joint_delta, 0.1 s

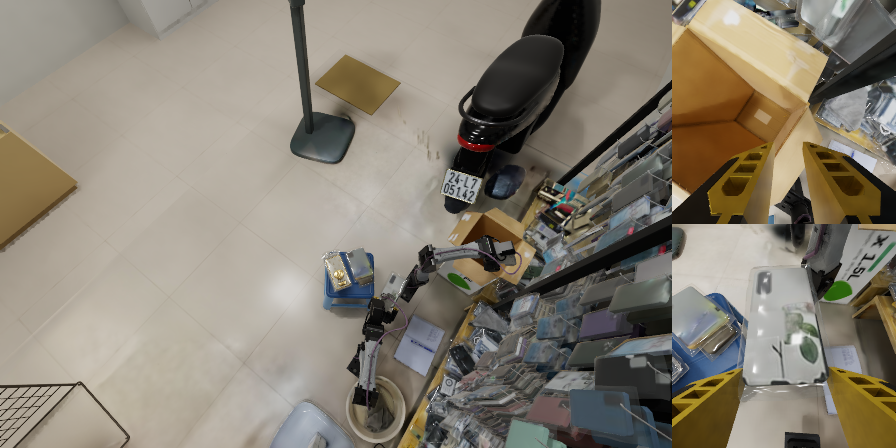R joints 116 43 43 -47 18 13, -56 -2 204, -1 73 -68, 99 8 7, 80. L joints 41 82 99 -78 5 8, 249 429 305, 41 25 -88, 52 -85 1, 28. Camera -58 -395 1801, -25 34 -91, 80 60 0

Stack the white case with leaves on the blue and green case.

R497567488616353390489 L500500500500500500501
